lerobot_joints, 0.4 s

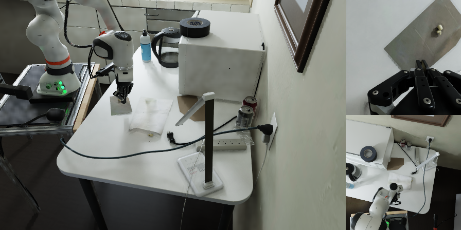R joints -4 8 -22 -156 2 157 5, 322 -169 51, -13 5 -99, 56 83 -3, 7. Camera 497 -1176 795, 5 76 -64, 100 -7 0
{"j1.pos": -4.4, "j2.pos": 7.5, "j3.pos": -21.8, "j4.pos": -156.3, "j5.pos": 1.7, "j6.pos": 156.9, "j7.pos": 5.4, "grip.pos": 8}

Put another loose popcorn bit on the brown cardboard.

{"j1.pos": -3.8, "j2.pos": 9.5, "j3.pos": -18.3, "j4.pos": -162.1, "j5.pos": 7.1, "j6.pos": 164.5, "j7.pos": 5.2, "grip.pos": 0}
